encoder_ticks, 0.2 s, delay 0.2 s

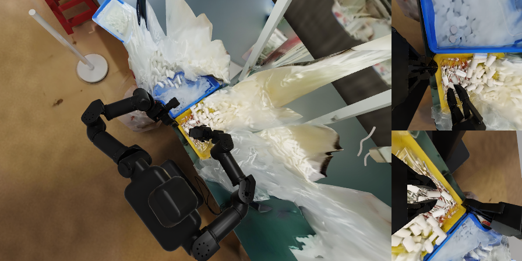R joints -75 -4 95 -82 -18 22 57, 338 207 33, -27 44 -86, 71 69 13, 30. L joints 48 71 40 -121 113 65 16, 280 317 39, 21 -44 -87, -12 -90 43, 0. Camera 212 46 1458, 10 12 -99, 77 -64 0
1192,1999,3133,1111,1845,2294,2700,30,2591,2854,2502,669,3331,2785,2231,0

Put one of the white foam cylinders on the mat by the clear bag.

1191,1998,3132,1109,1844,2294,2701,2,2591,2854,2502,669,3330,2785,2230,0
